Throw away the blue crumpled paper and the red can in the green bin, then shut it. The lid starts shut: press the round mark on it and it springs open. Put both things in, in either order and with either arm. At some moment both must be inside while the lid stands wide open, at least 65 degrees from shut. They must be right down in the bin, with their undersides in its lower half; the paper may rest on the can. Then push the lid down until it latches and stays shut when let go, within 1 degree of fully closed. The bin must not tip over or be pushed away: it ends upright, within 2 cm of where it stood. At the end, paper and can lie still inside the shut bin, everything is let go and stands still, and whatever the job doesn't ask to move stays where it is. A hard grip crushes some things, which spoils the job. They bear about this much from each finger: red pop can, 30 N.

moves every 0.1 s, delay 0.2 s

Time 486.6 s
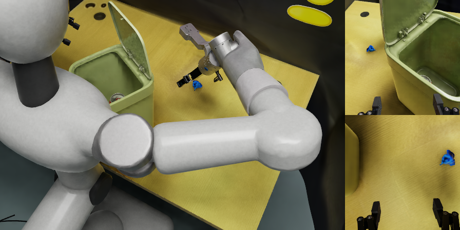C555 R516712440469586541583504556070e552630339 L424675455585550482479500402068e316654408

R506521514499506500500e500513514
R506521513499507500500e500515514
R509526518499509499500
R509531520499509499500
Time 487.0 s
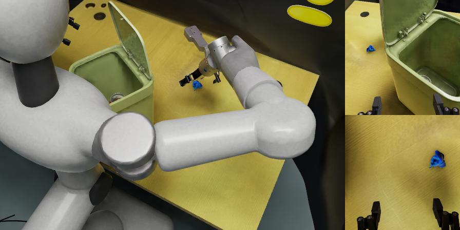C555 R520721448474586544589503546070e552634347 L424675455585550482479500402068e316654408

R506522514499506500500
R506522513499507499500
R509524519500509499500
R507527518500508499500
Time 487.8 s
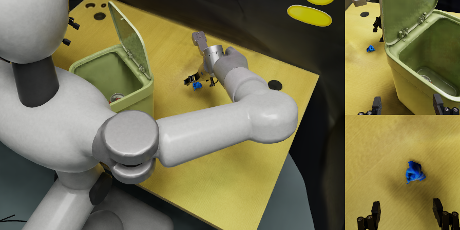C555 R526738462487587548597500525070e549645359 L424675455585550482479500402068e316654408

R504510506500504499500
R503508505500503500500
R503506505500502500500
R503506504500502500500
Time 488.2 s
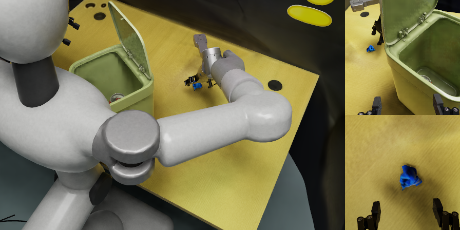C555 R527743464490587548598500520070e548649362 L424675455585550482479500402068e316654408

R502505504500502499500
R503505504500503499500
R502505504
R502503502
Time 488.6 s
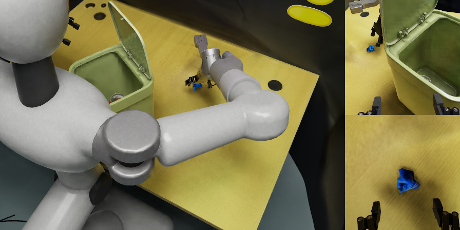C555 R527745466492587549598499518070e547650364 L424675455585550482479500402068e316654408

hold
hold
hold
hold
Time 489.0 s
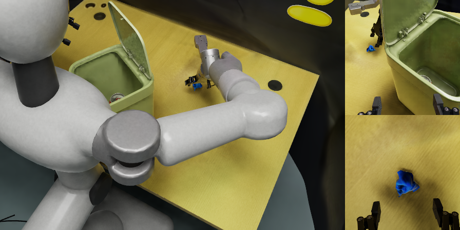C555 R527745466492587549599499517070e546651364 L424675455585550482479500402068e316654408

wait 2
R501503500
R501505500
R501507500
R500508501
R500508501
R499507501
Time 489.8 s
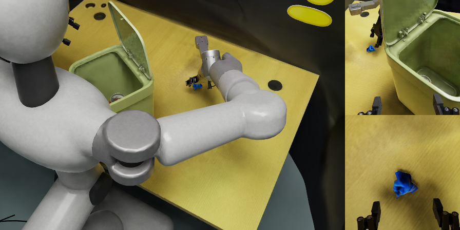C555 R528747467492587549599499517070e546651365 L424675455585550482479500402068e316654408

R500505500
R499505501
R499506502
R499507502
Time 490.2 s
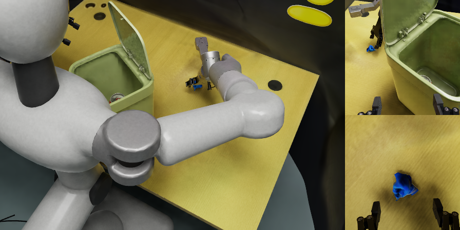C555 R528749468492587549599499517070e545653366 L424675455585550482479500402068e316654408

R499505501
R499505501
R499506502
R499507502
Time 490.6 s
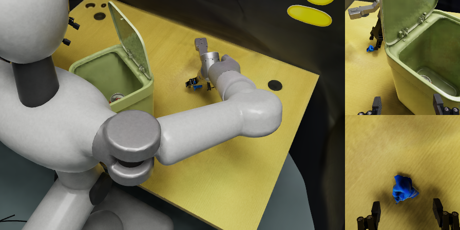C555 R528751469492587549599499517070e544654367 L424675455585550482479500402068e316654408

R499507502
R499507502
R499507502
R499505501
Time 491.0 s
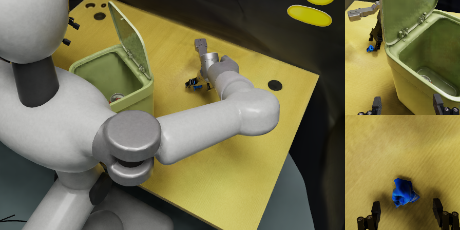C555 R528753470492587549599499517070e544655369 L424675455585550482479500402068e316654408

R499505501
R500506502
R499507502
R499505501
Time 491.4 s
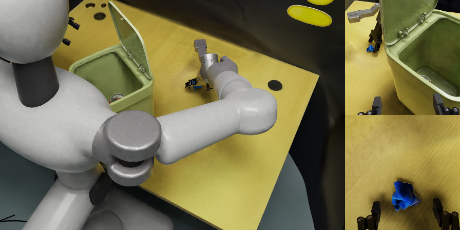C555 R528755471492587549599499517070e542656370 L424675455585550482479500402068e316654408

R499505501
R500506502
R499507502
R499505500
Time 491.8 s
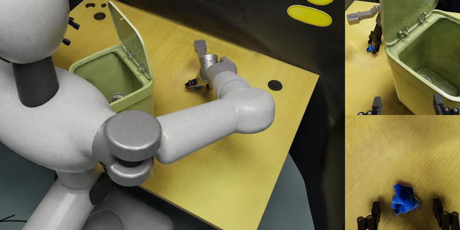C555 R528757472492587549599499517070e542657371 L424675455585550482479500402068e316654408

R499505501
R499506502
R498507502
R499505501
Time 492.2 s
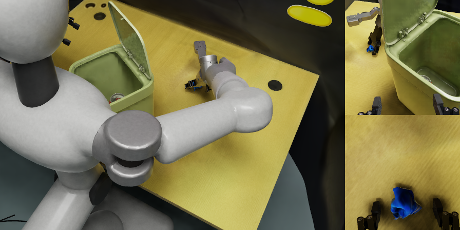C555 R527758473492587549599499517070e541658372 L424675455585550482479500402068e316654408

R500503499499500500494
R500503498499500500494
R500500500500500500487
R500500500500500500487
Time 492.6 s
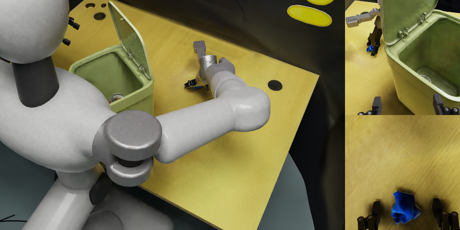C555 R527759474492587549599500517066e540658373 L424675455585550482479500402068e316654408

R500501499500500500487
R500501499500500500487
R500501499499500500487
R500501498499500500487
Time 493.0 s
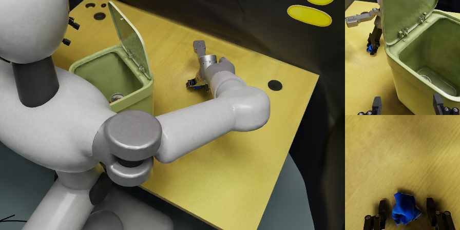C555 R527758474492586550599500517049e540658373 L424675455585550482479500402068e316654408

R499501498500500500487
R499501499500500500487
R500501499500500500487
R500501499500500500494
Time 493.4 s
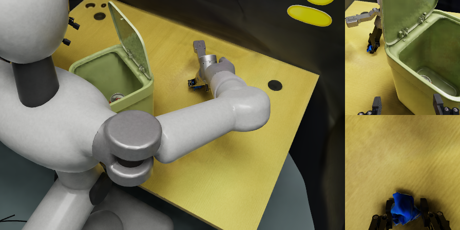C555 R527758474492586550599500517036e540658373 L424675455585550482479500402068e316654408

R500501499500500500494
R498487493500498502494
R495473488500496505504
R495458481500494506500
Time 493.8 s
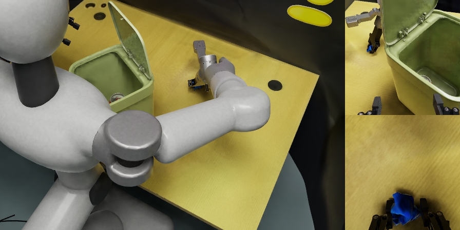C555 R525756471488587549598502519036e542655370 L424675455585550482479500402068e316654408

R492451474500493506500
R491450469501492506500
R490452467501492506500e517483458
R489455464500492505500e514487457
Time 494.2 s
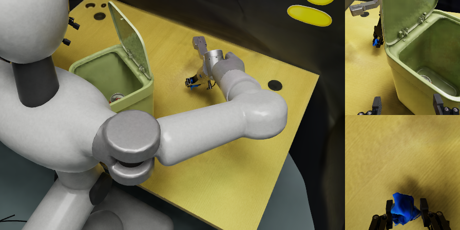C555 R521741461477586546595511528036e548649360 L424675455585550482479500402068e316654408

R487456464501491506500
R487456463501490505500
R488456463501490504500
R486457463500490503500
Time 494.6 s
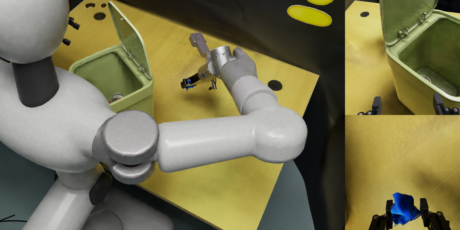C555 R515725445464584541589519541036e553643345 L424675455585550482479500402068e316654408

R486458463500490503500
R484459463500489503500e500496467
R484459463500489503500e498498469
R481460463499489503500
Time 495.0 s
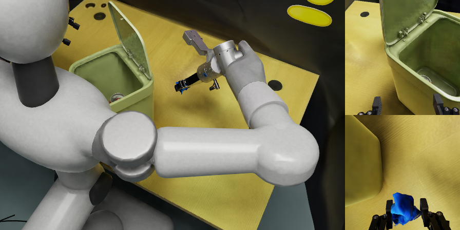C555 R508709429453582532580524554036e553638332 L424675455585550482479500402068e316654408

R481460464499488502500
R478460466500488501500
R476460467500488501500
R470462469501487501500
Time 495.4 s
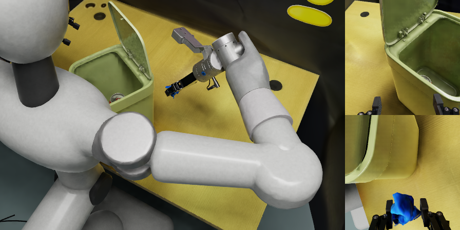C555 R499695413445581520569530566036e553636322 L424675455585550482479500402068e316654408

R467465471501487501500
R468472477502488501500
R471478483504490500500
R472481484504490499500
